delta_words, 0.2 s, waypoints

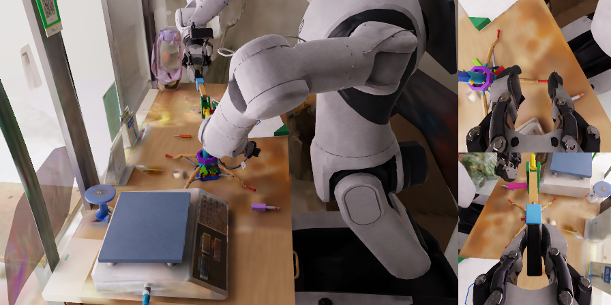R -98 537 1177, 14 50 -86, -98 -3 -18, 20. L 60 663 950, 31 64 70, 87 11 -48, 37. Camera 825, 0 58 82, 100 0 0

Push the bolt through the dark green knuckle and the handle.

R tipaway 0 close 17 L left 1 down 13 near 11 tipnear 3 cw 8 tipleft 4 close 1
